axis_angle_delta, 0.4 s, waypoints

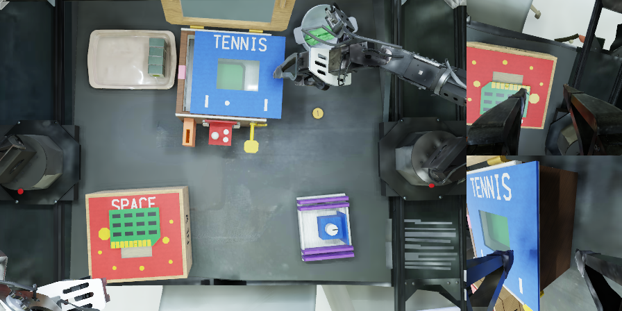R 179 -129 134, 4 67 -74, -5 -74 -67, 64. L -236 265 282, -27 2 -96, -26 96 10, 39. Camera -10 6 886, 3 -2 -100, -1 -100 2

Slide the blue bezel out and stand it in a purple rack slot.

right position: 0.1 -0.1 -0.2; rotation: 1.00 -0.02 -0.05 12.3; gripper: 5.4
left position: 0.0 0.0 0.0; rotation: -0.63 0.74 0.24 0.4; gripper: 4.0
